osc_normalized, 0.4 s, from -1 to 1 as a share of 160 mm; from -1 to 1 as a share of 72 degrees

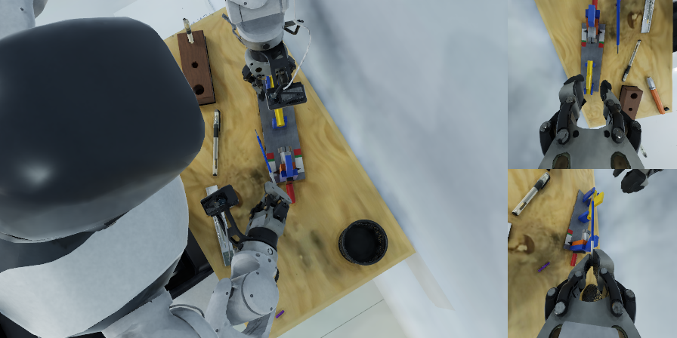R 271 -82 141, 61 61 -50, 68 -8 73, 4. L 363 83 166, -9 -43 -90, -96 29 -4, 28. Camera 155 -197 1359, 8 14 -99, 86 -51 0

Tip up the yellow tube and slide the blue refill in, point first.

[-0.042, -0.023, -0.028, -0.163, -0.082, -0.044, 1.00, 0.077, 0.033, -0.161, 0.296, -0.079, -0.032, 0.53]
